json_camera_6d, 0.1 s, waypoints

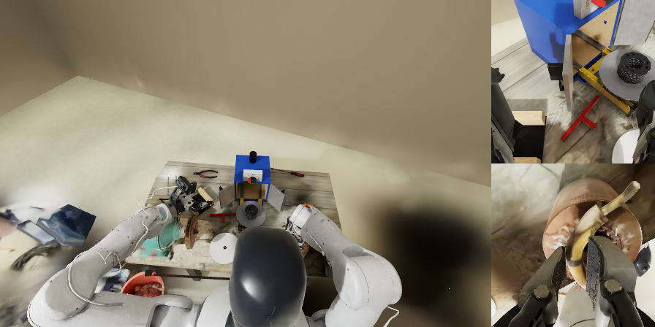R 244 347 996, 8 55 83, 77 49 -41, 16. L -185 133 947, 70 -34 63, 69 56 -46, 99. Camera 1106, 2 -65 -76
{"right": {"position": [0.244, 0.347, 0.996], "rotation": [0.634, -0.672, 0.383, 0.769, 0.494, -0.407], "gripper": 0.016}, "left": {"position": [-0.185, 0.133, 0.947], "rotation": [0.197, -0.752, -0.629, 0.688, 0.563, -0.458], "gripper": 0.099}}

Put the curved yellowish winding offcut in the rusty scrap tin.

{"right": {"position": [0.259, 0.307, 1.027], "rotation": [0.590, -0.747, 0.305, 0.796, 0.476, -0.374], "gripper": 0.000}, "left": {"position": [-0.184, 0.133, 0.947], "rotation": [0.198, -0.752, -0.628, 0.688, 0.563, -0.458], "gripper": 0.100}}
